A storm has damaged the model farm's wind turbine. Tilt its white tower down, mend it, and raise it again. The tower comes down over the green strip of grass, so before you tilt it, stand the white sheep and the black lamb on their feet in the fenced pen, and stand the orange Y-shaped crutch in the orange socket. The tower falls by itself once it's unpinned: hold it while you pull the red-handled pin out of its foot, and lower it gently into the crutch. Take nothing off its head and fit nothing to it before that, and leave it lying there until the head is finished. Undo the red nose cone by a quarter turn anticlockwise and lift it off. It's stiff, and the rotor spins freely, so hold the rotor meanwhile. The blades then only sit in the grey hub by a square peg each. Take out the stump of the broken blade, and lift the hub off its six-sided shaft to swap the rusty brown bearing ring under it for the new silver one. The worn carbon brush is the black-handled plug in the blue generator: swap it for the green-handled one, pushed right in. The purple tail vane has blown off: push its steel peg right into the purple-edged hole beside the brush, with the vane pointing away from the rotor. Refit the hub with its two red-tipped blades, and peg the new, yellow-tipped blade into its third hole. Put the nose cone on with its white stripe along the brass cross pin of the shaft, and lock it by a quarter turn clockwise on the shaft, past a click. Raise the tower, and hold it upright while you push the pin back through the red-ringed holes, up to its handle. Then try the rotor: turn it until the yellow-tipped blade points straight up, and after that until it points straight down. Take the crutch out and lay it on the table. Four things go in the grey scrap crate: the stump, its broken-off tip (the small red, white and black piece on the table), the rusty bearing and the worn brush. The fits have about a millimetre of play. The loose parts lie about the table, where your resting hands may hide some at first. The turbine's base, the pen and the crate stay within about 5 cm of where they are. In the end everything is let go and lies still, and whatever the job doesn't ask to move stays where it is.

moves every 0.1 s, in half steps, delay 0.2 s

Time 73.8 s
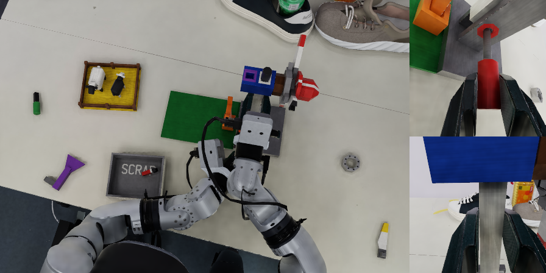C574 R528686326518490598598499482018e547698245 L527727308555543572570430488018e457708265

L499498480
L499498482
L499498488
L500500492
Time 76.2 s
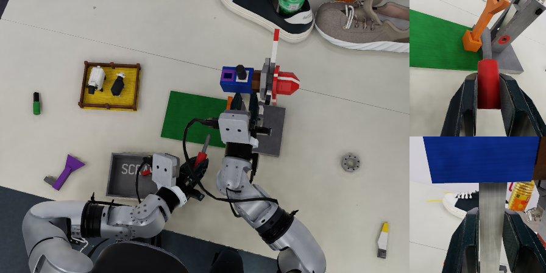C574 R523687328515491598595473483018e546695248 L502720301559533574578451460018e429701266

R488510503496502478490 L440490502511518518490
R486510504496502476490 L433494506510520520490
R488510503496502478490 L436500509507516519490
R488510503496502478490 L441500512505516517490
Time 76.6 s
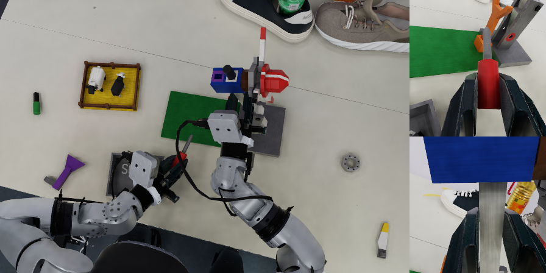C574 R520689328514491599591461484018e545694250 L490718301563533570577466447018e417691265

R488512503496502476490 L435500520506518521490
R490510503496502478490 L434504524504514522490
R490512503496502478490 L435508528501514520490
R488512503496502478490 L430512531500514523490
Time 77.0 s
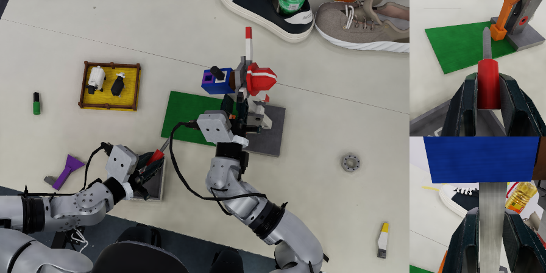C574 R518690328512491599585449485018e544693252 L479719302566539564574479436018e410677262

R490512503497502480490 L430512533500510525490
R492512502496502478490 L431514537499510525490
R490514503496502476490 L427518543497512526490
R492512502496502478490 L425518545497508526490
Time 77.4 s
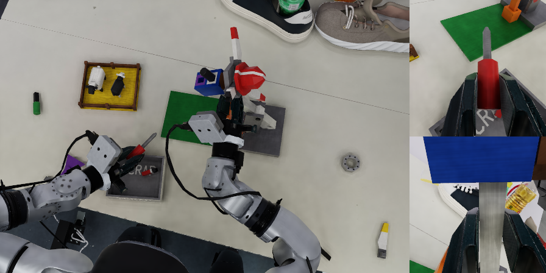C574 R516692329511492599578439486018e543693253 L469721305567549556568488428018e408668260

R492514502496502478490 L424520548495508526490
R490514503496502476490 L421522552495508526490
R492514502496502478490 L429518550496504524490
R492516502496502476490 L435530544496502522490
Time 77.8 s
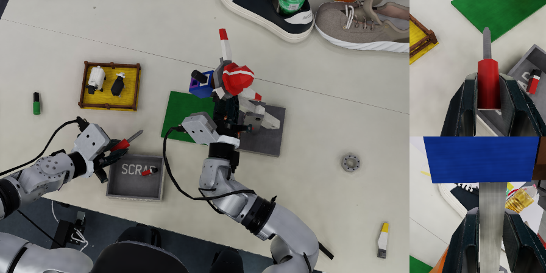C574 R514694329510493599570430488018e542692255 L459726310565560546562493422018e409667261

R490518503495502472490 L439542543496502522490
R490522503494502469490 L452544538500498515490
R490524503493502467490 L462538527503494510490
R492524502495502466490 L474516517503494505490
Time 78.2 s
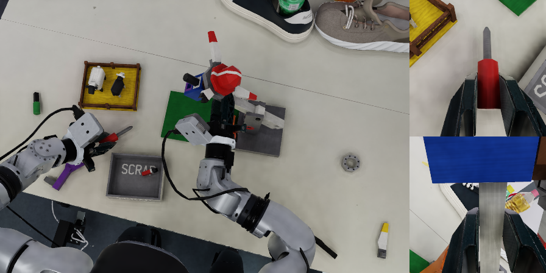C574 R512697329510494599559420489018e540691257 L451734315561569539557496418018e410671263

R492524502495502466490 L478500518505494503490
R494524502495502466490 L480492518505494503490
R496524501495502466490 L482490517504494501490
R497526503495502466490 L483490515504494501490
